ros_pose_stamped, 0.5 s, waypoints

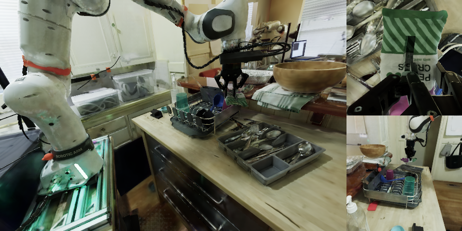R 657 -97 231, 1 -1 -100, -85 53 -1, 26. Camera 210 -557 443, 31 85 -43, 91 -39 -11
pose: {position: {x: 0.6572, y: -0.0967, z: 0.2315}, orientation: {x: -0.485, y: 0.874, z: -0.004, w: 0.001}}
gripper: {position: 0.0256}

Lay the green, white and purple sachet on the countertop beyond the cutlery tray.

pose: {position: {x: 0.6404, y: -0.1602, z: 0.2204}, orientation: {x: -0.414, y: 0.910, z: 0.005, w: 0.004}}
gripper: {position: 0.0001}
